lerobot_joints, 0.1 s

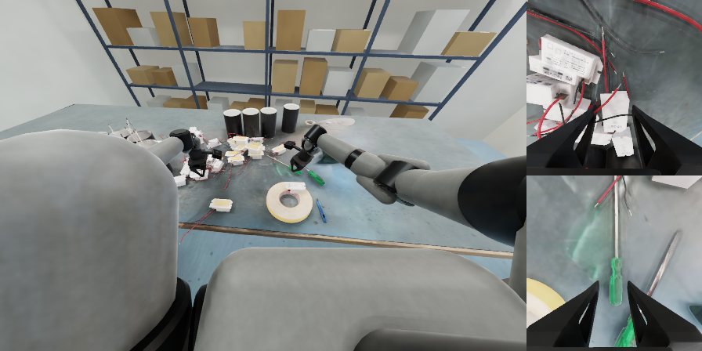R joints -43 16 -38 -72 4 65 -42, 616 -107 31, 20 22 -96, 73 -69 0, 43. L joints -41 43 -34 -72 -28 19 -80, 577 356 42, -1 1 -100, -98 -20 1, 54. Torso joints 706. Base. Camera 64 61 547, 69 0 -72, 0 -100 1
{"right_j1.pos": -42.9, "right_j2.pos": 16.1, "right_j3.pos": -38.5, "right_j4.pos": -71.9, "right_j5.pos": 4.4, "right_j6.pos": 64.8, "right_j7.pos": -41.7, "right_grip.pos": 48, "left_j1.pos": -40.7, "left_j2.pos": 42.8, "left_j3.pos": -34.2, "left_j4.pos": -72.3, "left_j5.pos": -27.8, "left_j6.pos": 18.9, "left_j7.pos": -79.7, "left_grip.pos": 60, "t1.pos": 706.1, "forward.pos": 0.0, "left.pos": 0.0, "turn_left.pos": 0.0}

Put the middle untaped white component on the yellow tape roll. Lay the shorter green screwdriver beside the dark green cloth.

{"right_j1.pos": -42.4, "right_j2.pos": 15.7, "right_j3.pos": -38.4, "right_j4.pos": -71.2, "right_j5.pos": 4.1, "right_j6.pos": 64.2, "right_j7.pos": -41.5, "right_grip.pos": 48, "left_j1.pos": -40.4, "left_j2.pos": 42.3, "left_j3.pos": -34.0, "left_j4.pos": -71.7, "left_j5.pos": -28.1, "left_j6.pos": 18.6, "left_j7.pos": -79.2, "left_grip.pos": 60, "t1.pos": 706.1, "forward.pos": 0.0, "left.pos": 0.0, "turn_left.pos": 0.0}
